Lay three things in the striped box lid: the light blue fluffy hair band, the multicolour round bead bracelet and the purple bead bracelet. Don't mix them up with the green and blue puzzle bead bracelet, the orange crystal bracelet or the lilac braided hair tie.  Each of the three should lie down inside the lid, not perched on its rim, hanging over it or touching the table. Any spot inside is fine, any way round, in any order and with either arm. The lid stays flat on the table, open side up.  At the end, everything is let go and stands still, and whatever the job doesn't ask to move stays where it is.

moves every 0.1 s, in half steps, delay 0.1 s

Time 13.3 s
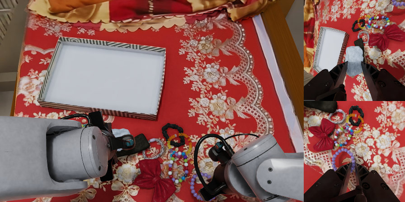C561 R536678298487598518584501554007e620602266 L475667317511588546519544412034e417557264

R474452544
R488478523
R499496506
R500498504
hold
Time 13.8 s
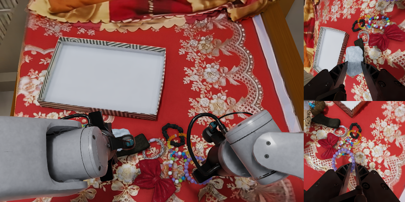C561 R533673303487597520584501554007e616600271 L475667317511588546519544412034e416557264

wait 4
R488498519 L491500515498490498500
R475498534 L479500530497482494500
R462498551504500500500 L470500548495474492500
R455498558 L465500553493470491500
R464498545 L472498546497476494500
R462498545502500502500 L472498546497478494500
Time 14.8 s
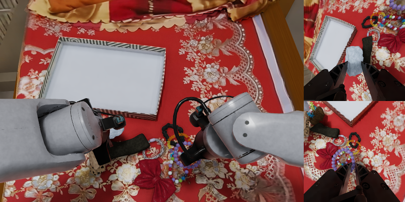C561 R526673313487597521584500554007e610601277 L470667325508590543538538415034e416558264

R459498553e461490537 L468500549495476492500
R457498553502498502500e459486537 L465498553497476494500
R459496557504498502500 L465498553495474494500
R455498558 L465500555495474492500
R457500553 L465498555497476494500
